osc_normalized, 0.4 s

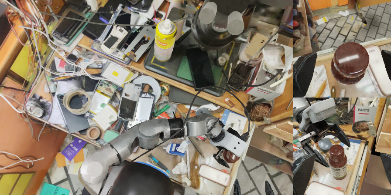R 163 -288 135, 90 35 -26, 35 -93 -5, 82. L 232 -239 54, -25 -79 -56, -96 29 1, 81. Camera 95 25 914, 23 10 -97, 41 -91 0

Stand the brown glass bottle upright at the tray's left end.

[0.000, 0.000, 0.000, 0.000, 0.000, 0.000, -1.00, -0.006, 0.001, 0.002, 0.000, 0.000, 0.000, -1.00]
